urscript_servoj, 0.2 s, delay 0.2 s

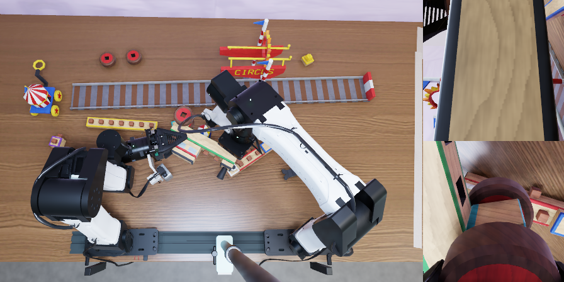R joints 36 98 91 -83 0 -15, 245 -64 194, -1 0 -100, 79 -62 -1, 51. L joints -3 106 16 85 73 94, 268 78 152, 25 -97 -1, -1 1 -100, 31. Camera 40 21 912, 28 -2 -96, 0 -100 2
servoj([0.6357, 1.7173, 1.5841, -1.4476, -0.0016, -0.2594]) # right
rq_move(119) # right
servoj([-0.0590, 1.8483, 0.2805, 1.4896, 1.2771, 1.6325]) # left
rq_move(172) # left

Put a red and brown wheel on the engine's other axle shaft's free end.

servoj([0.6397, 1.7081, 1.5582, -1.4265, 0.0021, -0.2553]) # right
rq_move(230) # right
servoj([-0.0599, 1.8448, 0.2808, 1.4887, 1.2780, 1.6326]) # left
rq_move(255) # left
